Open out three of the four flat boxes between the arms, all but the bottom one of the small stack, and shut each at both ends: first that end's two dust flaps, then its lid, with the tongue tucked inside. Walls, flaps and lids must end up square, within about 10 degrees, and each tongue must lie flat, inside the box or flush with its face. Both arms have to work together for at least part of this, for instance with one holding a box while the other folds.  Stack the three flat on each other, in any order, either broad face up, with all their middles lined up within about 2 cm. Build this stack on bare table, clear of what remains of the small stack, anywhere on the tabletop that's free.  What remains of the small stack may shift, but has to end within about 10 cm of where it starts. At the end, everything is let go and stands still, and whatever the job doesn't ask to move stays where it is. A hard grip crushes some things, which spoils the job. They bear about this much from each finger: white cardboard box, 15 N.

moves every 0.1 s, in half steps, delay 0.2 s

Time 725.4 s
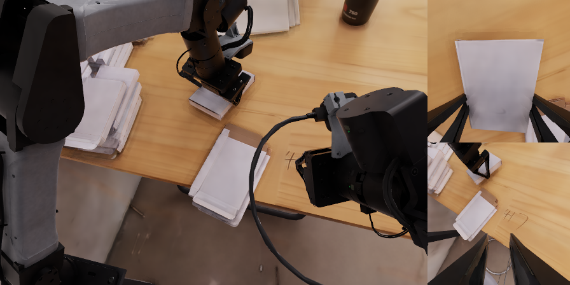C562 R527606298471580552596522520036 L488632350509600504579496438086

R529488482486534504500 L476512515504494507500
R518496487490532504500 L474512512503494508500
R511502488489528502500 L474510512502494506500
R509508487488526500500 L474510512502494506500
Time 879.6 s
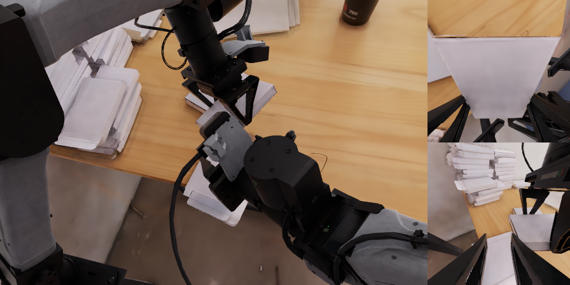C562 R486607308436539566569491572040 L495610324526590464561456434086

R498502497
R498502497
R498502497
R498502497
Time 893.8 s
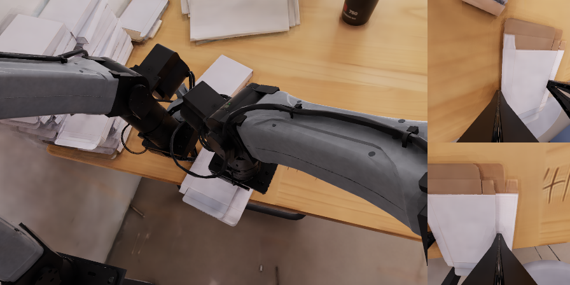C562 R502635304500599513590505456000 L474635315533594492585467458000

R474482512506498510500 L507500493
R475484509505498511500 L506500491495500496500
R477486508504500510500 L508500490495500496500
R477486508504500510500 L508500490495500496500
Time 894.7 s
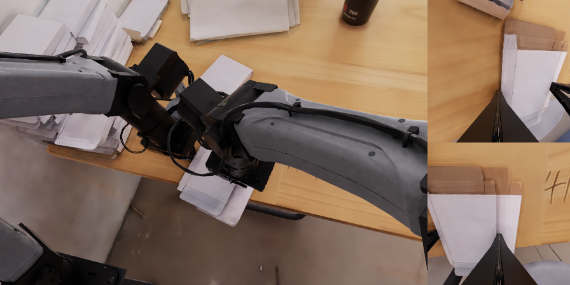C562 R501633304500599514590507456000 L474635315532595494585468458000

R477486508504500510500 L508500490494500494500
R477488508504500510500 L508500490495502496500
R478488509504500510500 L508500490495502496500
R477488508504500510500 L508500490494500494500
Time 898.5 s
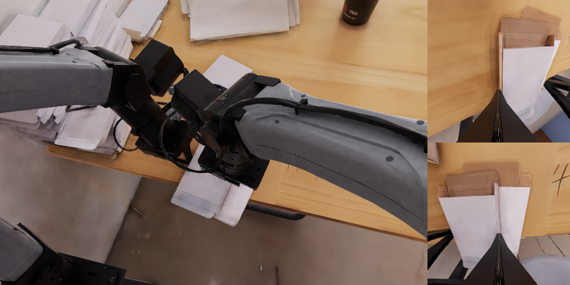C562 R497627303492599515589514457000 L473631311534593483584462461000

R595438475541464486500 L513448520521500522500
R602434474543462482500 L523458514525500532533
R603432475546462483500 L526468512528498537533
R595438478543464482500 L522486512525494539540
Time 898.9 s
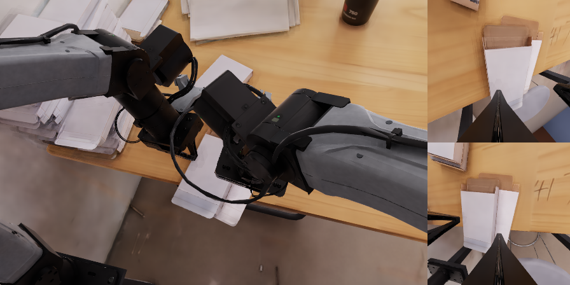C562 R503618300482594530593526474000 L477625310530594482583465457007

R589448479538468481500 L512498516524492537534
R583462485532476480500 L506500525523490533522
R570482491522486479500 L497492533522490524506
R564488493519488481500 L493488538523490521533
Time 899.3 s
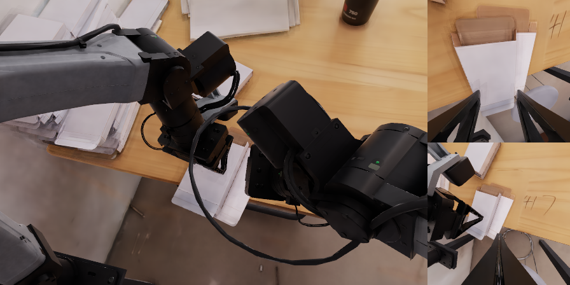C562 R510606296473585545595531498000 L483624305516597484585478452062

R561492492517492482500 L490486540523492518533
R563490491517492482500 L493488538522494517515
R557488492516494485500 L492488536521496518500
R556492495515496486500 L490486537520496516500
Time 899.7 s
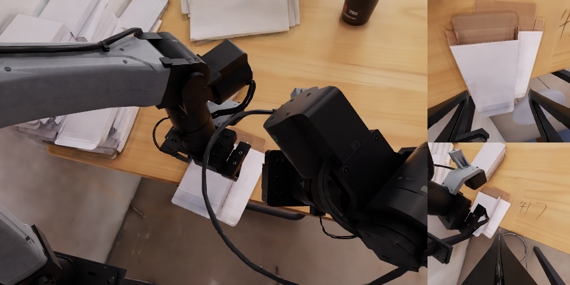C562 R513603295470582549595529508000 L484626304508599486587486453097

R555496494514496484500 L492486536521496515500
R554496492512496485500 L492486536521496515500
R551496491512496485500 L492484536520496513500
R548502493510500486500 L492484536519496512500
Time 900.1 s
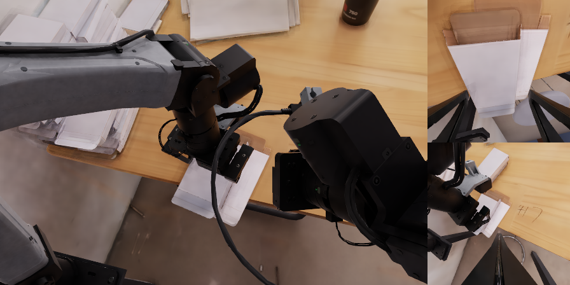C562 R515599295468579553595529515000 L485627304504599486587490452097

R543508494506502487500 L490482537520496509500
R544512495503504486500 L490480537520496509500
R543514497503504486500 L490480537520496509500
R542514495503504486500 L492480536519496507500
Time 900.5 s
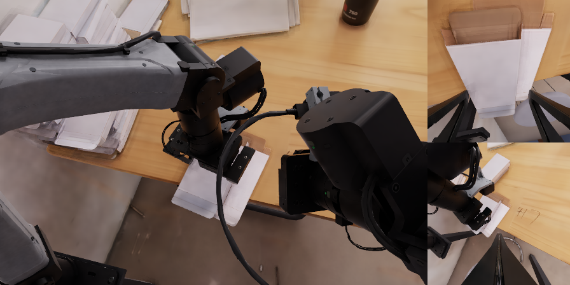C562 R516597294467577555594528518000 L485627304502599487587492452097

R542514495501504487500 L492484531516496506500
R536508496502506489500 L491490523513498506500
R525504498502504492500 L492492517510498505500
R513504499501502494500 L493494511507500503500
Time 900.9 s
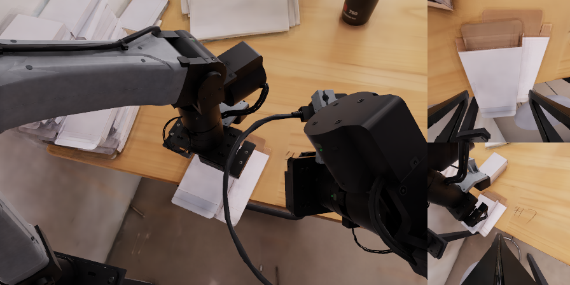C562 R520598294470577555595525518000 L484625307499600492588497453097

R507504500 L497494507
R504504500 L499496503
L501496502
L503496501
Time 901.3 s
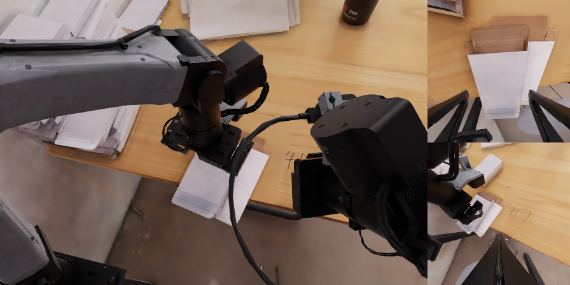C562 R521599294472578556596522517000 L483625308497600495588500453097

hold
hold
hold
hold
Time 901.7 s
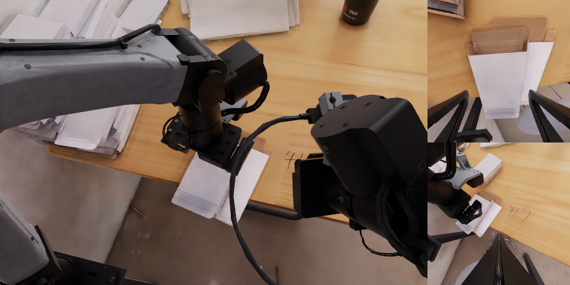C562 R522599294472578556596522517000 L484625309497600495588500453097

R514476491513488501507 L498504494499496498500
R525454484524478501500 L497510488498494497500
R519454485523478502500 L497510488498492497500
R510452489523474502500 L493518481496490498500
R505464490519474500500 L489522476496490498500
R506464487519472500500 L487524473496490498500
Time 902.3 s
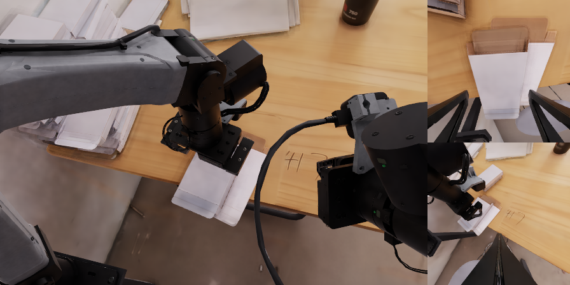C562 R527592292468571563594520526000 L484626308498600496589500455097

R499466491517476501500 L491518475496492498500
R496472493517474501500 L495518477496496498500
R493480493517472501500 L497520481
R493482493519472500500 L495522482
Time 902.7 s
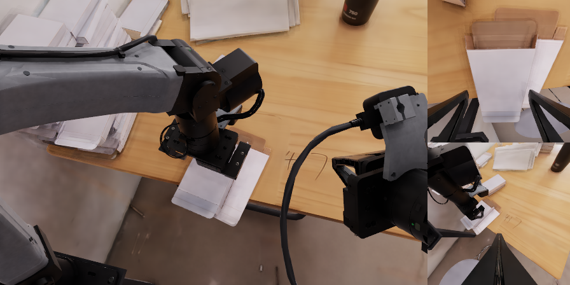C562 R530587291463565566592517535000 L482628307499600496591499458097

R490482492517474501500 L495520482
R487488494522470501500 L495524482
R485492495526466500500 L495528482
R484498494522468501500 L494528483
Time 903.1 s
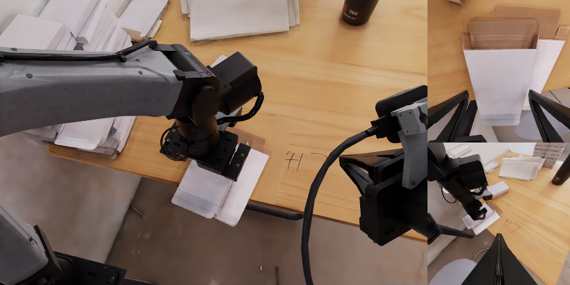C562 R531583290455556569587512547000 L483629307500600496591498458097

R481498493525462498500 L493526481495498503500
R480498494531458500500 L493526481495498503500
R480498491522464501500 L493526481495498503500
R480500487511472498500 L491524482493498504500
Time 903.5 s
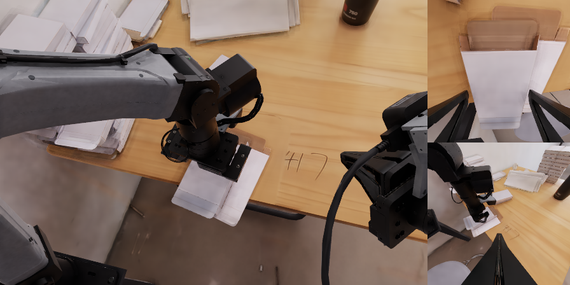C562 R531583291446546571581504559000 L483630307501600497591498458097

R479496490504482500500 L491522482493498504500
R482494495504488502500 L491522482493500504500
R486494497502492503500 L491522482493500504500
R486496497502492503500 L492520484495500503500
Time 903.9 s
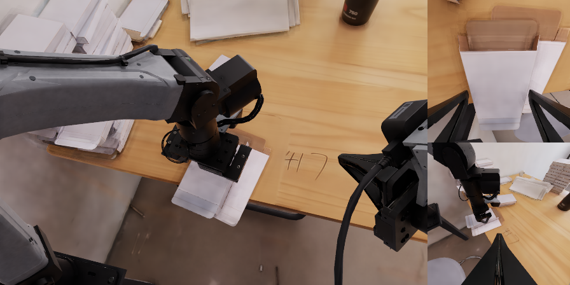C562 R530583290441544568576500565000 L483630307501600497591498458097

R489498498499494503500 L495516489
R493502497 L498512494
R494502499 L499508498
L499504498
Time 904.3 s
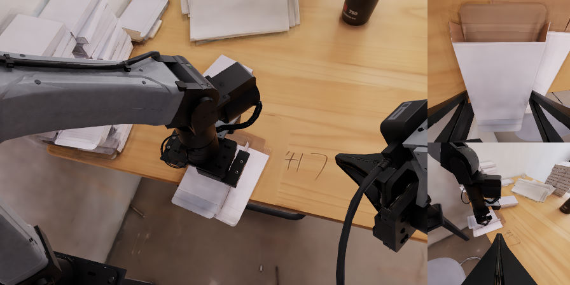C562 R529582289438542566574501568000 L482633305500600495591498459097

hold
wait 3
L500500500500500500495
L500500500500500500495
L500500500500500500495
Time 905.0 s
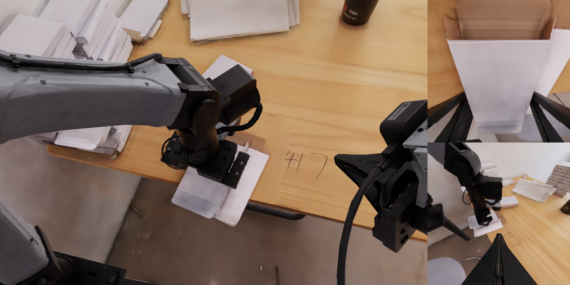C562 R529582289438542566573501568000 L482633305499600494591498459096

L500500500500500500495
L500500500500500500495
L500498500500500500495
L500500500500500500495
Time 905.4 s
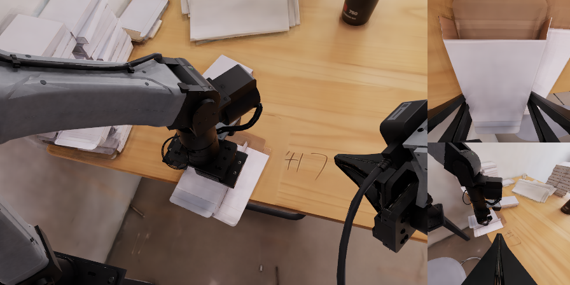C562 R529582289438542566573501568000 L482633305499600494591498459089

hold
hold
hold
hold
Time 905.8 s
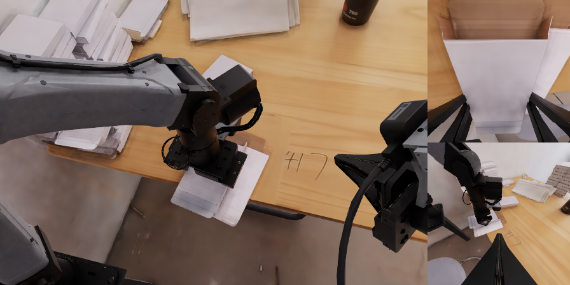C562 R529582289438542566573501568000 L482633304500600494591498459086

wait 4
R500494500 L498496501500500500495
R502488499 L498492501500500500507
R498482504 L498476501
R495476508 L501460502
R490476514502500499514 L506444506499514491500
